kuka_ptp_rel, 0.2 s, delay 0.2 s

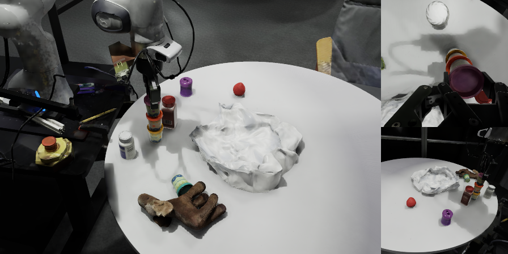R joints 3 -12 -10 -162 -6 150 -33, 365 -39 159, 0 -1 -100, -50 87 0, 51. Camera 701 -905 906, -18 71 -68, 97 25 0

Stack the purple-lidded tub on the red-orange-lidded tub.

PTP_REL {A1 -0.01, A2 0.05, A3 0.01, A4 0.02, A5 0.00, A6 0.02, A7 0.00}
GRIP(10.7)
